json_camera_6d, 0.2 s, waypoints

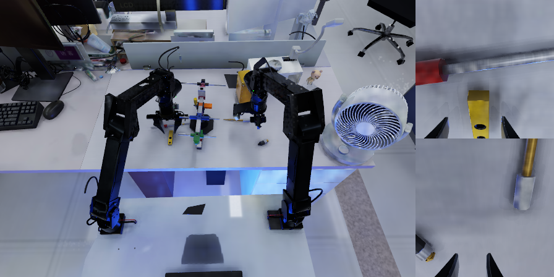R 207 -70 966, 12 54 83, 10 -84 54, 22. L -163 -29 984, 0 76 65, 100 0 1, 41. Camera 835, -1 -54 -84
{"right": {"position": [0.207, -0.070, 0.966], "rotation": [-0.988, -0.013, 0.155, 0.095, -0.839, 0.535], "gripper": 0.022}, "left": {"position": [-0.163, -0.029, 0.984], "rotation": [-0.010, -0.654, 0.757, 1.000, -0.005, 0.009], "gripper": 0.041}}

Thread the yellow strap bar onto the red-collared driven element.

{"right": {"position": [0.207, -0.070, 0.967], "rotation": [-0.988, -0.008, 0.156, 0.092, -0.836, 0.541], "gripper": 0.023}, "left": {"position": [-0.160, -0.022, 0.994], "rotation": [-0.014, -0.669, 0.743, 1.000, -0.015, 0.005], "gripper": 0.037}}
